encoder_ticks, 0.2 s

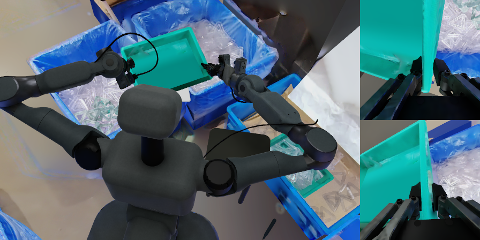R joints -148 -27 111 107 110 -17 -2, 587 -58 597, 58 73 -37, 64 -68 -34, 17. L joints 97 23 -84 -129 10 7 72, 475 254 617, 65 6 -76, -47 82 -34, 17. Camera -434 -190 1720, 53 13 -84, 23 -97 0
366,1735,3308,3262,3302,1857,2024,17,3156,2311,1093,584,2166,2132,2871,17

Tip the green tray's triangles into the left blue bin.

367,1801,3301,3303,3298,1849,2026,0,3166,2350,1088,569,2146,2159,2860,0
